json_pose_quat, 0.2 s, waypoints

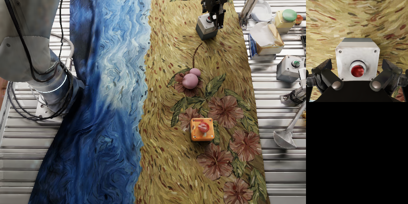R 589 323 62, 0 0 -100, 37 -93 0, 94. Camera 366 -352 842, -2 37 -93, 100 1 -2
{"arm": {"position": [0.589, 0.323, 0.062], "rotation": [0.001, -0.982, -0.189, -0.001], "gripper": 0.094}}

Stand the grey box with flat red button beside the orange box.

{"arm": {"position": [0.588, 0.322, 0.060], "rotation": [-0.003, -0.981, -0.193, 0.000], "gripper": 0.054}}
